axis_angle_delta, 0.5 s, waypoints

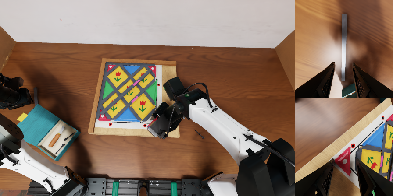R 246 -50 102, -6 47 -88, 62 71 33, 50. L 335 533 79, 17 7 -98, 36 -93 0, 38. Camera 48 -1 751, 43 -1 -90, 1 -100 2

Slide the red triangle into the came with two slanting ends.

right position: 1.5 1.3 0.1; rotation: -0.44 -0.49 -0.76 0.6; gripper: 5.0
left position: 0.0 0.0 0.0; rotation: -0.25 0.63 -0.74 0.1; gripper: 3.8
